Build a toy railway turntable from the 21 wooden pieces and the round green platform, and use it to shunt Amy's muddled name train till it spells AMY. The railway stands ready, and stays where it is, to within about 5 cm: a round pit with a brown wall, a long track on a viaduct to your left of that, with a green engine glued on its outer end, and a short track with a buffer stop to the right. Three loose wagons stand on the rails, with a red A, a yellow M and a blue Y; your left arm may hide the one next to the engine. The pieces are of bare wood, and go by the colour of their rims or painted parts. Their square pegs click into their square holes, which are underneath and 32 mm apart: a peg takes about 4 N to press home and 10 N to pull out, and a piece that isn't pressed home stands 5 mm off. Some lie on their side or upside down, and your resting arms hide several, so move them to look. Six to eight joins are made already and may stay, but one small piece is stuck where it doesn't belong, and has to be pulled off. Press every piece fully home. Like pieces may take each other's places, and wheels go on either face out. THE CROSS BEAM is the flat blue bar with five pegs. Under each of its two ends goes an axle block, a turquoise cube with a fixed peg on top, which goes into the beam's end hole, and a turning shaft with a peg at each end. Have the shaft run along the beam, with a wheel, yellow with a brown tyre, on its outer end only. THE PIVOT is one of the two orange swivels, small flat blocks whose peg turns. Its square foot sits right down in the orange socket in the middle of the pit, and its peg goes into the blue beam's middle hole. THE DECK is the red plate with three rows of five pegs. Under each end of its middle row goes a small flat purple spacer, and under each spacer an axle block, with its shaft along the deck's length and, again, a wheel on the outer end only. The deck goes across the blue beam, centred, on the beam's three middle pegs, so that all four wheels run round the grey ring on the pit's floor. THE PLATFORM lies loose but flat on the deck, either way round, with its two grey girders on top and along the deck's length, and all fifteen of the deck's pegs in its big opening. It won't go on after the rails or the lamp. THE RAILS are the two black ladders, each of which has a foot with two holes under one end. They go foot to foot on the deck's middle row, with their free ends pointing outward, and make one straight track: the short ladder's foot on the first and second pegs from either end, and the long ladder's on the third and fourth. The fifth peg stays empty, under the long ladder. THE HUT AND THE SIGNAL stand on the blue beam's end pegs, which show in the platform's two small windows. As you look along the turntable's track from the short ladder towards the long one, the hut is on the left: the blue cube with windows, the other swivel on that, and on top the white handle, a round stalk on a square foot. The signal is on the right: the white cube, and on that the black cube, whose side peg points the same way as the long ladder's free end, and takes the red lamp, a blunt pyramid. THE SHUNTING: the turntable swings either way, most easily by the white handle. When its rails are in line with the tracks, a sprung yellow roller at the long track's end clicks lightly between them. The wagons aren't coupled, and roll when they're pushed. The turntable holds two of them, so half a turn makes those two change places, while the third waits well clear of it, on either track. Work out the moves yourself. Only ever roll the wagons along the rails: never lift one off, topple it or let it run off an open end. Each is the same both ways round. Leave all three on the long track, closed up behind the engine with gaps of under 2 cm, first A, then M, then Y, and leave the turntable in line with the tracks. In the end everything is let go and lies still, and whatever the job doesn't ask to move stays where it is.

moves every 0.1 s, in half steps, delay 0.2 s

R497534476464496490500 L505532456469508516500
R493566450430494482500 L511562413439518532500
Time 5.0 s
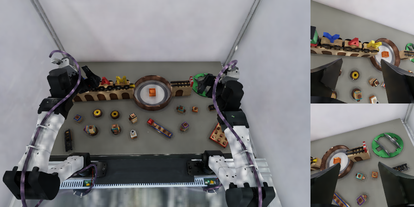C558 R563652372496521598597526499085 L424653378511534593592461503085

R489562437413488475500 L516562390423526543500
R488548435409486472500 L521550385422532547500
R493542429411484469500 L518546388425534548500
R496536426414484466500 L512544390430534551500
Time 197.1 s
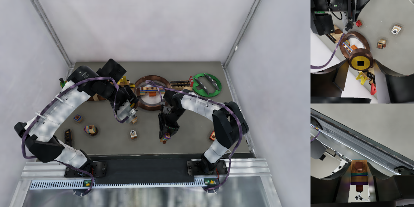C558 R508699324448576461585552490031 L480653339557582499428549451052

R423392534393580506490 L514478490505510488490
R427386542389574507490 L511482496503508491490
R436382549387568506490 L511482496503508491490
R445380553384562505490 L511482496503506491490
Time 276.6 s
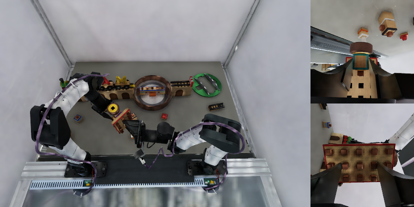C558 R465678328400497509501402482077 L450693347537592487560487579032

L500500500
R500500500 L499498498
L505498494500502500490
L510498491500506500490
L515498487500508500490
L517498486500508500490
L517498482497508499490
L515498481497504497490
L511496482494502495490
L511496482494502495490
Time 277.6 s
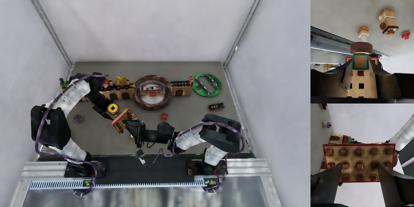C558 R465678328400497509501402482077 L452693346536592486562487577032

L512498486494502495490
L514496490494500495490
L510494484494502495490
L506494479492502496490
L504500478493502498490
L501504477494502500490
L503508482494502500490
L505512490
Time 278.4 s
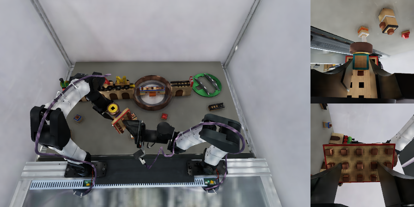C558 R465678328400498509501402482077 L452692346537592487562486577032

L511510495495502497490
L515506500497500497490
L515500495494500495490
L516496491494500495490
L515498481490502495490
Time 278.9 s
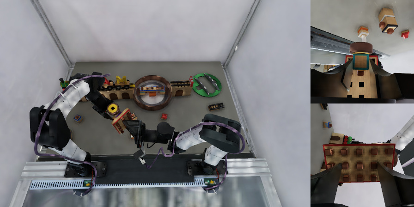C558 R465678328400498509501402482077 L452692346537592488562485577032

L514500472487504493490
L513500473487504493490
L514500471486504494490
L513498469486504494490
